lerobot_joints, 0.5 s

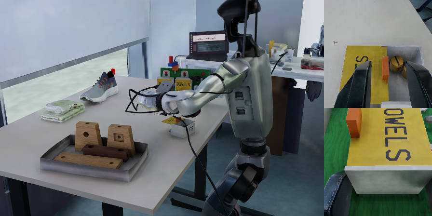R joints -5 -41 1 13 -46 3 -16, 344 -329 75, 98 -20 -1, 1 -1 100, 56. L joints -40 69 -40 4 -44 -7 -74, 224 95 94, -17 -86 -48, -98 19 1, 24. Camera -339 1240 549, 45 -83 -33, -88 -47 0
{"right_j1.pos": -4.7, "right_j2.pos": -40.8, "right_j3.pos": 1.3, "right_j4.pos": 12.6, "right_j5.pos": -46.0, "right_j6.pos": 3.4, "right_j7.pos": -15.6, "right_grip.pos": 64, "left_j1.pos": -40.4, "left_j2.pos": 68.9, "left_j3.pos": -40.3, "left_j4.pos": 3.6, "left_j5.pos": -44.4, "left_j6.pos": -6.7, "left_j7.pos": -73.9, "left_grip.pos": 28}

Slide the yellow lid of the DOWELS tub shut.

{"right_j1.pos": -4.5, "right_j2.pos": -41.0, "right_j3.pos": 1.3, "right_j4.pos": 11.9, "right_j5.pos": -45.8, "right_j6.pos": 4.3, "right_j7.pos": -14.5, "right_grip.pos": 77, "left_j1.pos": -40.4, "left_j2.pos": 68.9, "left_j3.pos": -40.3, "left_j4.pos": 3.6, "left_j5.pos": -44.4, "left_j6.pos": -6.7, "left_j7.pos": -73.9, "left_grip.pos": 27}
